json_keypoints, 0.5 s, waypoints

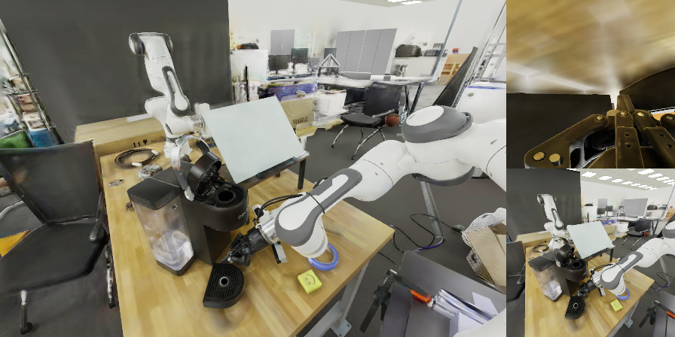R 601 161 26, 46 70 -54, -78 61 13, 0. Camera 243 395 617, 59 -63 -51, -74 -67 -3
{"arm": {"points": [546.1, 76.9, 90.9, 609.3, 155.1, 24.6, 593.6, 167.4, 27.2]}}

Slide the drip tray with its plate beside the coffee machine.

{"arm": {"points": [513.9, 113.1, 88.1, 578.7, 189.9, 21.7, 563.3, 202.4, 24.2]}}
